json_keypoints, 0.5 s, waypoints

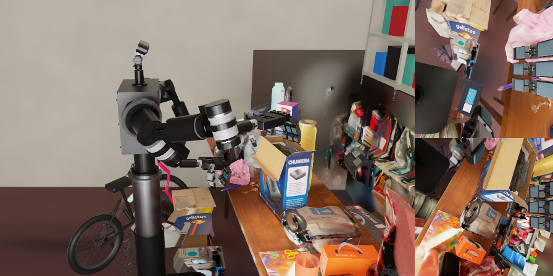R 518 -232 475, 3 8 -100, -98 18 -2, 114, tips -112 -40 144, -161 -173 131, -137 -196 131, -109 -214 123. L 372 226 47, -12 -7 -99, 60 79 -13, 72, tips -111 55 138, -128 136 137, -103 156 137, -80 176 128. Base. Camera 93 -1651 1027, 11 93 -34, 99 -12 0
{"right": {"points": [513.7, -241.2, 594.5, 583.6, -243.9, 476.1, 451.8, -219.6, 473.7], "thumb": [-112.1, -40.2, 144.2], "index": [-161.4, -173.4, 130.7], "middle": [-136.5, -196.0, 130.5], "ring": [-109.4, -214.3, 123.0]}, "left": {"points": [386.3, 234.2, 165.7, 399.8, 262.1, 40.9, 344.2, 189.7, 52.7], "thumb": [-110.6, 55.2, 137.8], "index": [-127.7, 136.1, 136.7], "middle": [-102.8, 155.8, 136.8], "ring": [-79.5, 176.1, 128.3]}, "base": [0.0, 0.0, 0.000]}

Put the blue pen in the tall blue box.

{"right": {"points": [513.7, -241.2, 594.7, 583.5, -244.0, 476.4, 451.8, -219.6, 473.9], "thumb": [-111.9, -40.2, 144.2], "index": [-160.9, -172.9, 130.9], "middle": [-135.8, -195.3, 130.9], "ring": [-109.1, -214.0, 123.1]}, "left": {"points": [410.0, 249.1, 162.6, 410.8, 271.8, 42.1, 402.3, 221.5, 43.3], "thumb": [-110.5, 65.6, 131.0], "index": [-101.4, 103.6, 128.7], "middle": [-76.6, 121.0, 128.6], "ring": [-55.6, 142.0, 121.4]}}
